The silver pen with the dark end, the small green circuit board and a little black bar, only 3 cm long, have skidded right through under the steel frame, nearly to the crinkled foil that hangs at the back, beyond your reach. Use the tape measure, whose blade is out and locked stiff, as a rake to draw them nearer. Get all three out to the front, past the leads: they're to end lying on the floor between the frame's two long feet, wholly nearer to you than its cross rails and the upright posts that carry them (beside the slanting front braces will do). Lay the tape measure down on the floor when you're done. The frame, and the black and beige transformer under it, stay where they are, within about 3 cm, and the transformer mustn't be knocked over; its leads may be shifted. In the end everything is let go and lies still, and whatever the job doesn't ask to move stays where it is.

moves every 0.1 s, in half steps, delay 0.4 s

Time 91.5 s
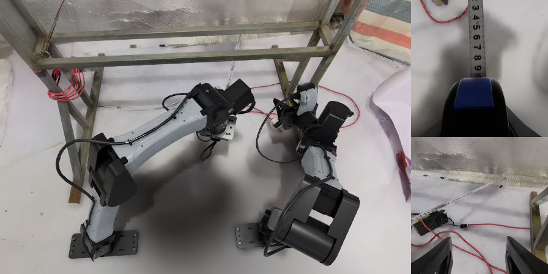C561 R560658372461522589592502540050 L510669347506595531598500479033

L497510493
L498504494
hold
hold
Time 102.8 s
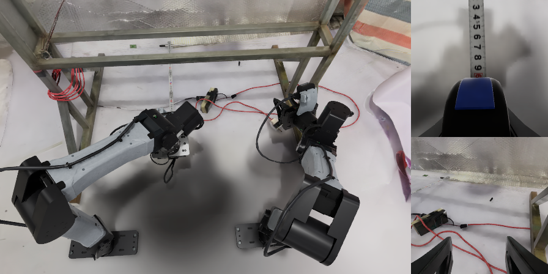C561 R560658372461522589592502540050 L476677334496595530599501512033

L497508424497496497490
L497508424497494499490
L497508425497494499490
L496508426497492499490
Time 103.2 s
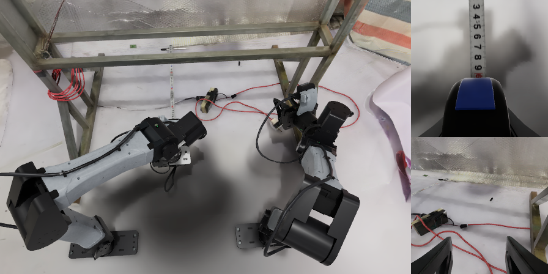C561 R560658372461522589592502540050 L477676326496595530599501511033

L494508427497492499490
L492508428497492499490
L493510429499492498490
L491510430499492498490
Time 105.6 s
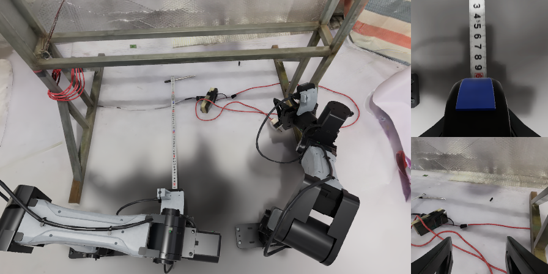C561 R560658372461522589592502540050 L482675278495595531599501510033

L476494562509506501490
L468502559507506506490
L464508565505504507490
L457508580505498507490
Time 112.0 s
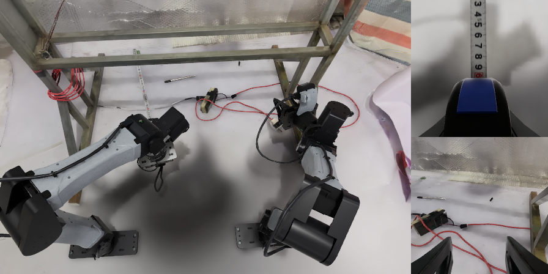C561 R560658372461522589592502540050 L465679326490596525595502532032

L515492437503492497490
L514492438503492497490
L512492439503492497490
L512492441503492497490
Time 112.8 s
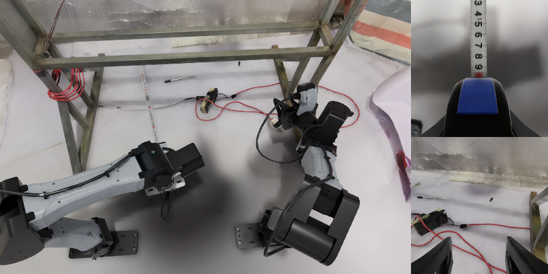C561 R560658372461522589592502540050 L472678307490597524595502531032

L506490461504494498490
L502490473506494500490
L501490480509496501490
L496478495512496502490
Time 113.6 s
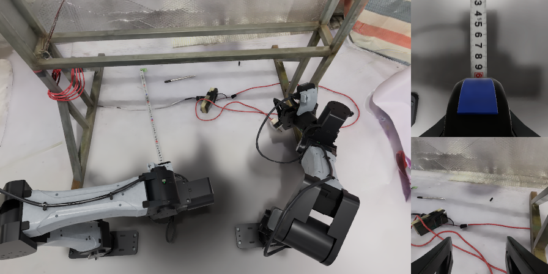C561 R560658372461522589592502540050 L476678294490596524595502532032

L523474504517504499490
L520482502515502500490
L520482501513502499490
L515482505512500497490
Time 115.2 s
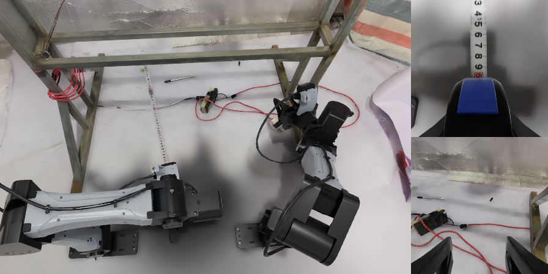C561 R560658372461522589592502540050 L479672294488592536596501529032

hold
L496502517500516500490
L492502533501532502490
L469508552503546503490
L441514561503554507490
L444514542503544512490
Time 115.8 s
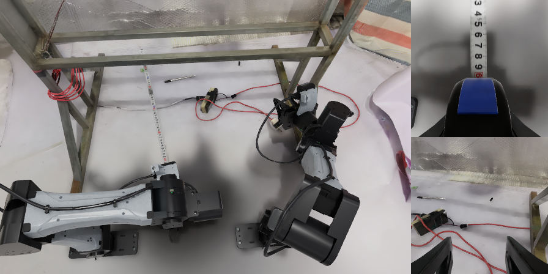C561 R560658372461522589592502540050 L479672295489592537596500529032

L441518535501550513490
L438526534500554511490
L444524523497544510490
L443524515497548508490
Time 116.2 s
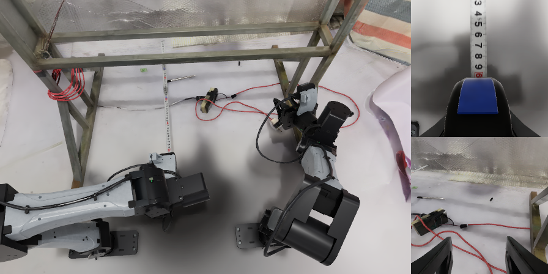C561 R560658372461522589592502540050 L476672303498592540599496513032

L441532515496552506490
L449532508494544507490
L452530504495554504490
L449536508494560502490
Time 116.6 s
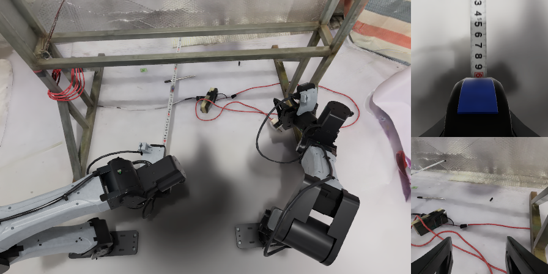C561 R560658372461522589592502540050 L466673310505590543600498493032

L436540507496566500490
L443538504497576499490
L454538499497582497490
L464536497500586494490
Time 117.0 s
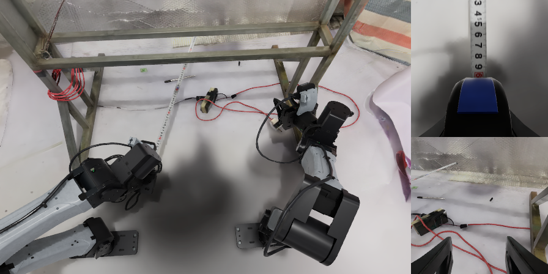C561 R560658372461522589592502540050 L454676314509590542598501478032

L474534495502588488490
L481534495504590488490
L486532493503590486490
L489530494507586484490
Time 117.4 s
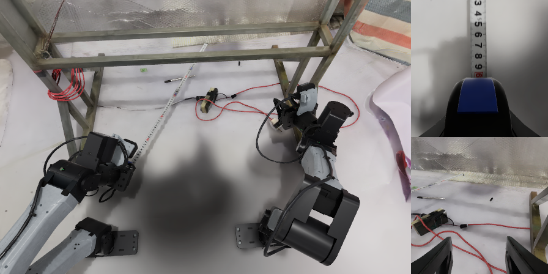C561 R560658372461522589592502540050 L440680317513592538592503461032

L492522497510582483490
L494518496511582485490
L500516494512582487490
L496512502514574488490
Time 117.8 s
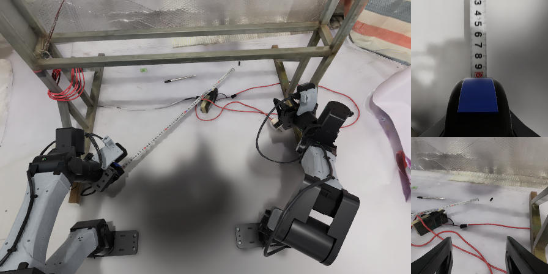C561 R560658372461522589592502540050 L429686317523593527577500436032

L502508506516570487490
L509508505514568486490
L515510505514562486490
L516512507514556488490
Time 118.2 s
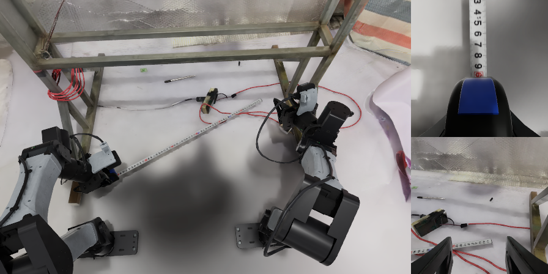C561 R560658372461522589592502540050 L424691315533593514553494416032

L516526508513538488490
L515540511511524489490
L518546506509514490490
L527548487501510487490
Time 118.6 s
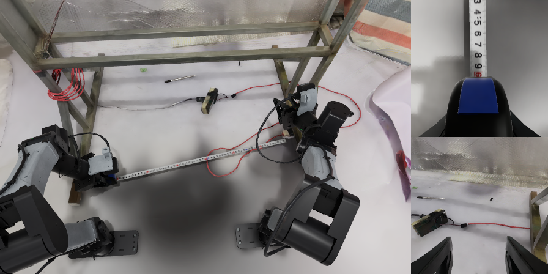C561 R560658372461522589592502540050 L422694314537593503525493404032

L530538477496508484490
L530532477496508484490
L525524481497508488534
L523518482500508489534
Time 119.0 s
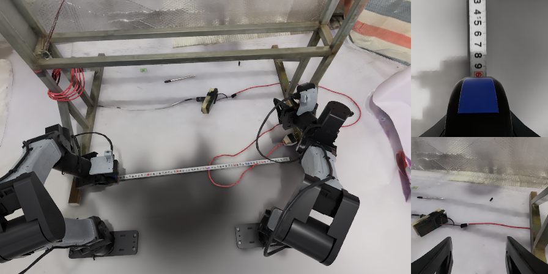C561 R560658372461522589592502540050 L421699317537593504516498401032

L523512486500506489519
L523512486499504487500
L523510488501502487500
L523510488501502487500
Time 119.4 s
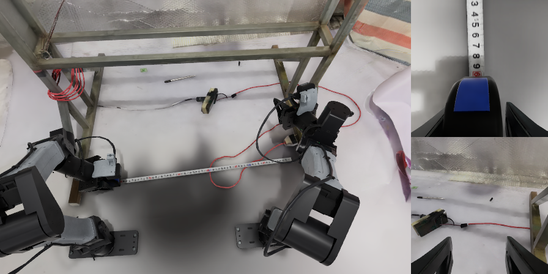C561 R560658372461522589592502540050 L422702316538593501514496401055

L521484494501500487509
L517458499502500488509
L513420505503500492500
L507388523512498497500
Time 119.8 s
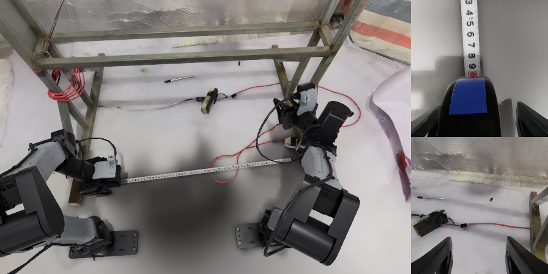C561 R560658372461522589592502540050 L423703314538592500512495401065

L505410528515498500500
L502450525513498501500
L502480514508496499500
L502484510506496498500
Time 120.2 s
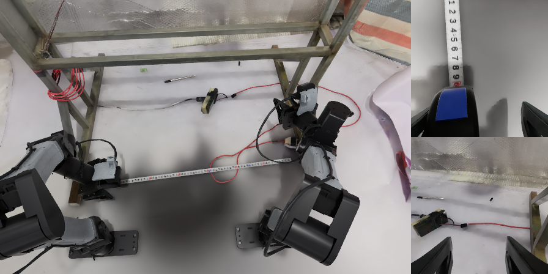C561 R560658372461522589592502540050 L426694312543590495511489401073

L502484510506496498500
L503484512506496498500
L502486510506496500500
L501488508
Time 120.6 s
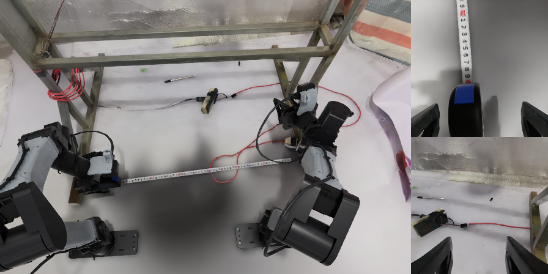C561 R560658372461522589592502540050 L426690313542591498510493401073

L502494504
hold
hold
hold
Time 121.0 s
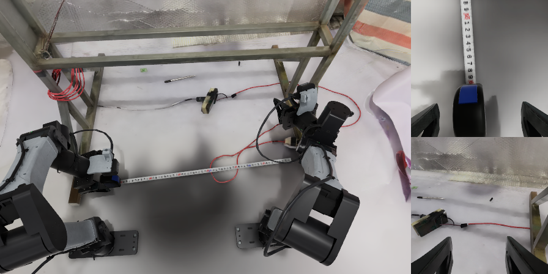C561 R560658372461522589592502540050 L426688314542591501512496401073

R492526512493506499500
R484554524486512497500
R479576532479518496500
R478596535474522495500
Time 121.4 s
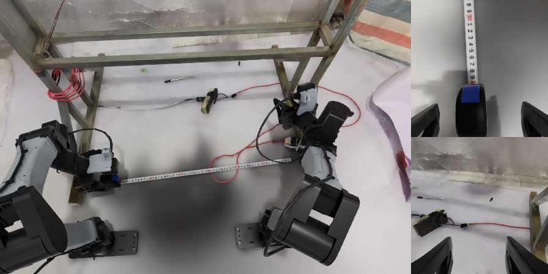C561 R560658372461522589592502540050 L426688315542591502513496401073

R483598537474526495500
R487596536474528495500
R486594540474530495494
R487588547474528495494
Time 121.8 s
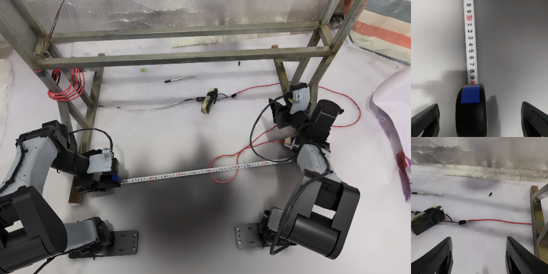C561 R557665376466529589593501536050 L426688315542591502512496401073

R488580550476528495500
R491552568485524495500
R491528584493522494500
R491518588496518495500
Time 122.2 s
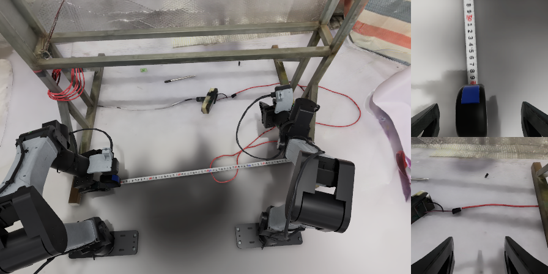C561 R552680382475542587596503526045 L426688315542591502512496401073

R486518588496516495500
R484518589495514498500
R483522585493512499500
R483518585495510498500
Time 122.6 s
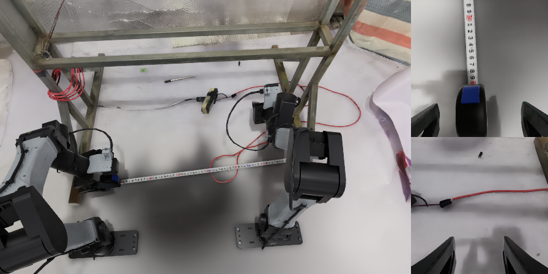C561 R550688391483550585598502518045 L426688315542591502512496401073

R482514587496508500500
R480510588497506499500
R478510589
R476512588497504499500
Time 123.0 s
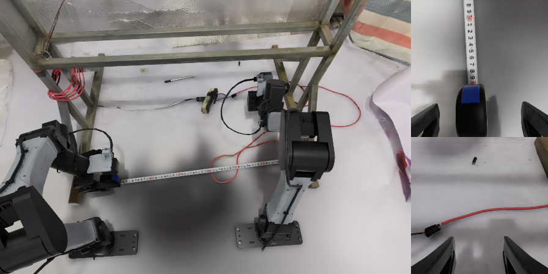C561 R547691405488552585599501513045 L426688315542591502512496401073

R475514586496504500500
R473514587496506500500
R474512589497506499500
R475514582
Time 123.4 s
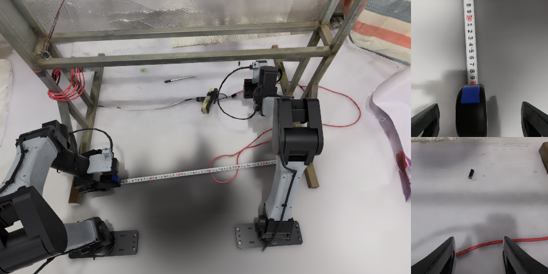C561 R545693421491554584599501511045 L426688315542591502512496401073

R480514558
R482516546
R481516543497504499500
R479516543
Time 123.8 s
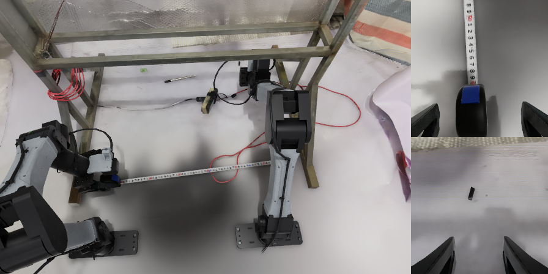C561 R543693434492555583600501509045 L426688315542591502512496401073

R478518537
R482518529
R484518524
R483516522496502500500
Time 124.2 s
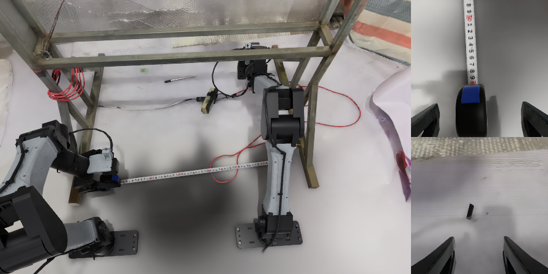C561 R542694442494555583600500508045 L426688315542591502512496401073

R483518522
R481516523
R482518520
R481520512
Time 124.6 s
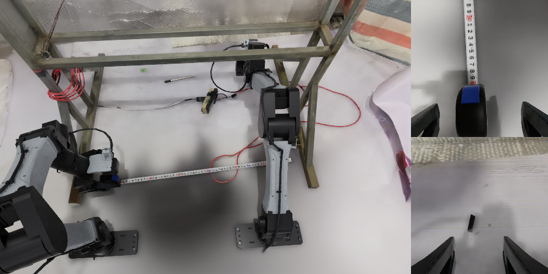C561 R541694447494556583600500507045 L426688315542591502512496401073

R483520507
R484520504
R484518504
R484518502
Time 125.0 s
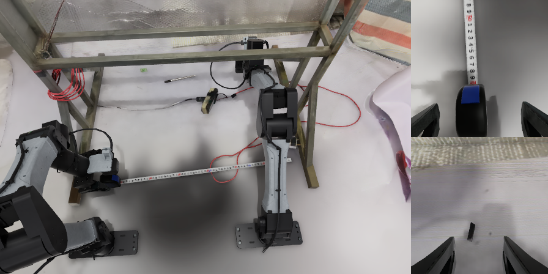C561 R541694450494556583600500507045 L426688315542591502512496401073

R484520502
R487518501
R492512501
hold
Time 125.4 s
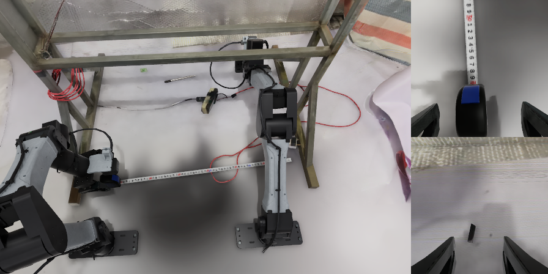C561 R540694450495556583600500506045 L426688315542591502512496401073

R503496503
R503496501
hold
hold
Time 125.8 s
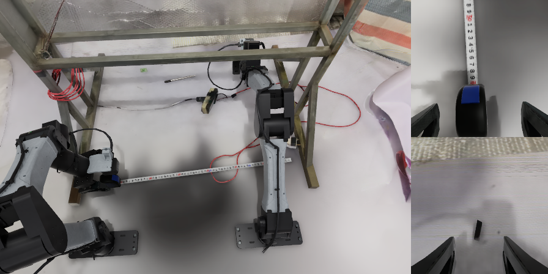C561 R538697450494557582600500507045 L426688315542591502512496401073

hold
R500512511504500498500
R496524523508500499500
R497536534511500500500
R494544533509500501500
R492540529509500501500
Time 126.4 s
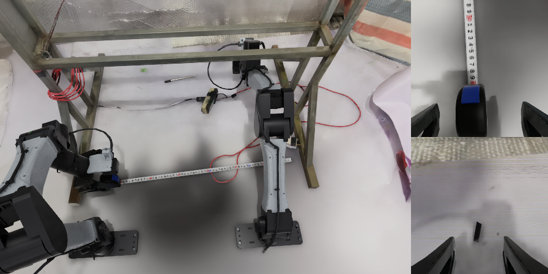C561 R538697450495557582600500506044 L426688315542591502512496401073

R494530526509500501500
R492518518506498500500
R492518512
R494526507
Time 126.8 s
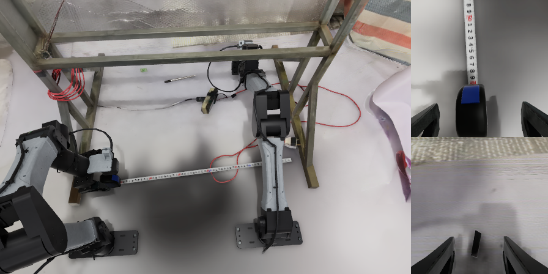C561 R538703455495553585600500506044 L426688315542591502512496401073

R493534505
R494534500
R494534496
R495534493
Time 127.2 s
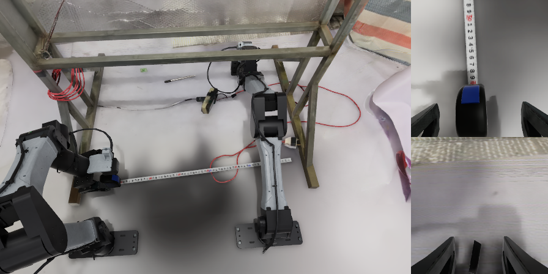C561 R538705459495549587600500506044 L426688315542591502512496401073

R495532493
R495534493
R495534493
R495532493496498500460
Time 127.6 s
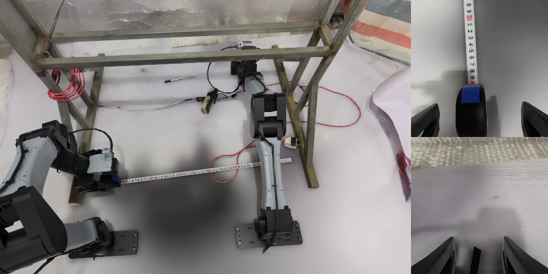C561 R538705460495548587600500506044 L426688315542591502512496401073

R494532492496498500460
R501532491493500499480
R507532491493502499495
R507530491493502499495
R507530491493502499495
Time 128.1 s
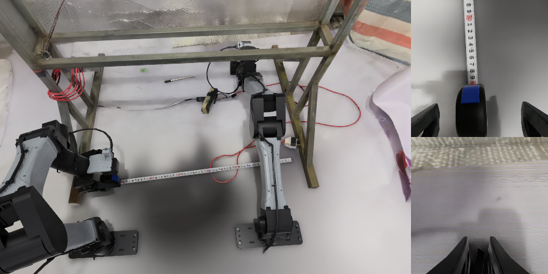C561 R536705460494547588600500507005 L426688315542591502512496401073

R507510491493502499495
R507492491493502499495
R508460482493502499495
R508426473
R507428475
R506430489
R504432500509500501495
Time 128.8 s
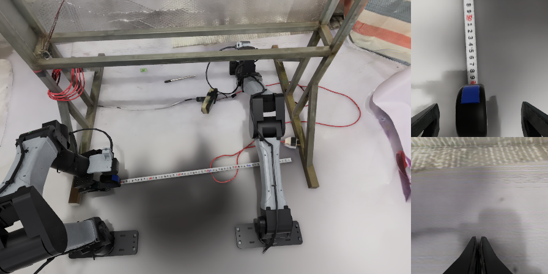C561 R536705460494547588600500507005 L426688315542591502512496401073

R505430502509500501495
R505432502509500501495
R504432505509500501495
R503434507511500500495
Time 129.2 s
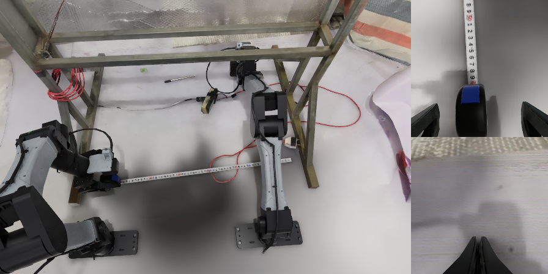C561 R537705456494553585600500507005 L426688315542591502512496401073

R500434511513500501495
R500444511511500500495
R501464508509500501495
R500486504
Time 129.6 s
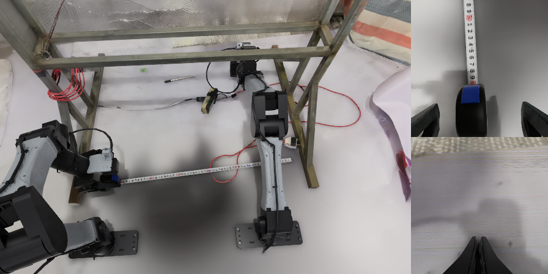C561 R537704455494554584600500507005 L426688315542591502512496401073

R499498503
hold
hold
R503502471497498499495
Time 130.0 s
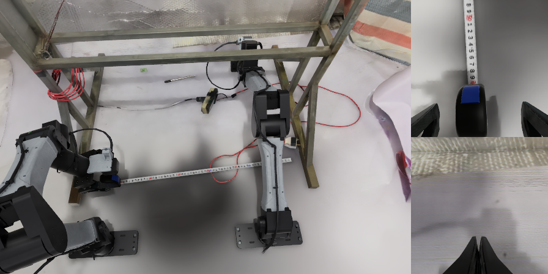C561 R537697456494550586600500507005 L426688315542591502512496401073

R506502441497496499495
R508496419496494500495
R509486416497492499495
R509486416498490501495
R511492416498490501495
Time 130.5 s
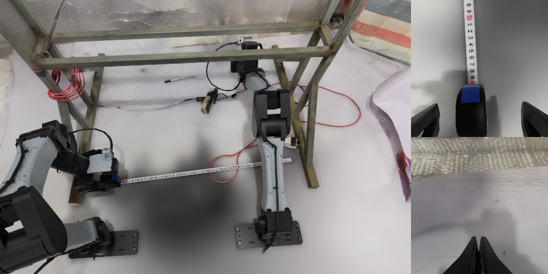C561 R537698453494550586600500507005 L426688315542591502512496401073

R514502412494490500495
R512506413494490500495
R511504416496490500495
R504502414496488502495
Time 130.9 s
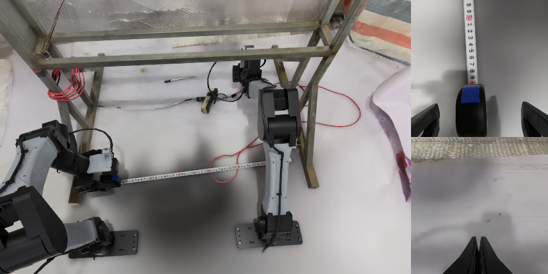C561 R538694437492550586599499510005 L426688315542591502512496401073

R499504414494488500495
R495504414494488500495
R491504415494486502495
R488506414494486502495
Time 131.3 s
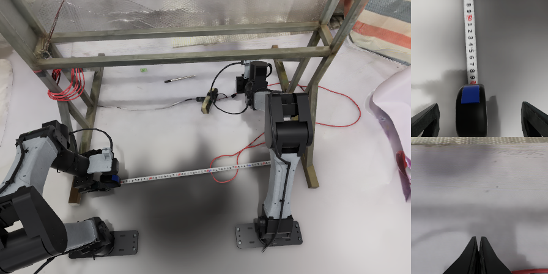C561 R539694424489552585599498513005 L426688315542591502512496401073

R486508413494486500495
R480510415494486500495
R474510416494486500495
R468510416494484500495
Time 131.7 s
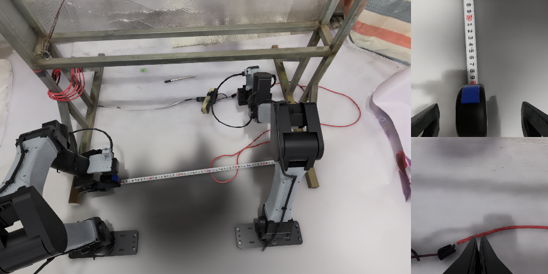C561 R539693407485554583598498519005 L426688315542591502512496401073

R456512419494484500495
R444514421494482500495
R440518421492482501495
R438520424492484501495
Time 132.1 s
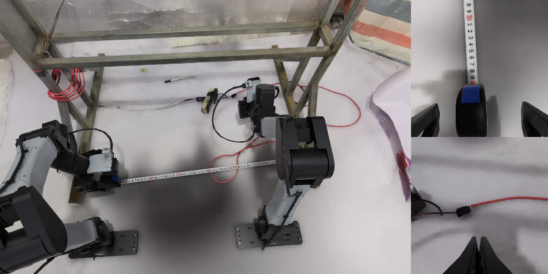C561 R538692395482556581597498523005 L426688315542591502512496401073

R436520429489486500495
R437522431489488500495
R436526438489492500495
R434530440487494501495
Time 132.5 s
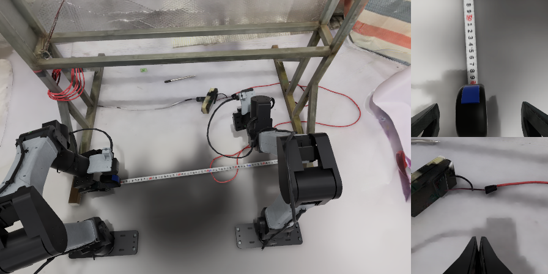C561 R529691380475557578595498532005 L426688315542591502512496401073

R432532446487496499495
R434532449487498499495
R433532454488500498495
R435534457488500498495
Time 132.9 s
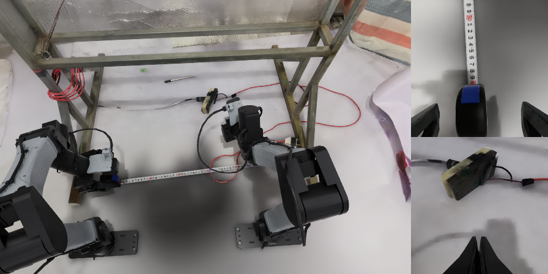C561 R518691372468558575591498541005 L426688315542591502512496401073

R436542459488502496495
R435550462488504496495
R453550474488506496495
R459548484490508497495
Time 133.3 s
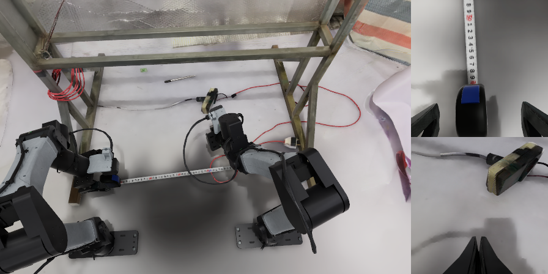C561 R505692364463559572588498547005 L426688315542591502512496401073

R460546493493508499495
R461552494495508498495
R471550497495508498495
R484546502495508498495
